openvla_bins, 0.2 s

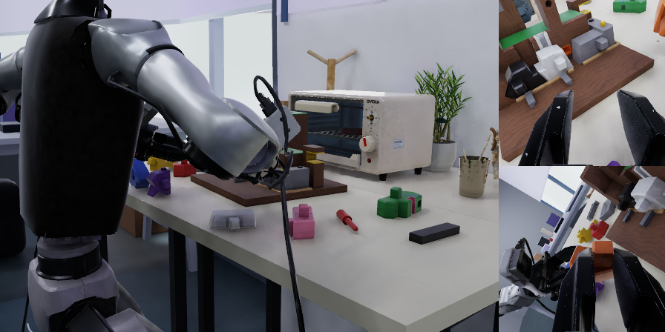R -21 -36 861, -18 -15 97, 56 80 22, 14. L -121 -26 961, 96 26 7, -4 39 -92, 33. Camera 236, 0 -98 -19

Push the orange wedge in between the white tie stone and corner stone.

127 129 128 128 128 129 0 128 127 116 129 138 124 104
